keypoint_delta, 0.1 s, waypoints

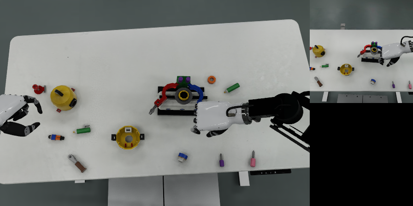R 144 808 156, -13 88 -45, -97 -2 24, 19, tips -41 129 186, -45 169 205, -49 122 151, -69 128 142, -89 134 133. L -320 740 190, 65 76 -1, 11 -9 99, 24, tips 37 98 198, 41 158 210, 44 111 155, 65 115 148, 87 119 142. Camera 959, 0 95 30, 100 0 0

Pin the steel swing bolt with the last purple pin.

R513497487511503507500503506t500501500i500499500m500500500r500500500l500500500 L499500500502499504500501495t500501500i500499500
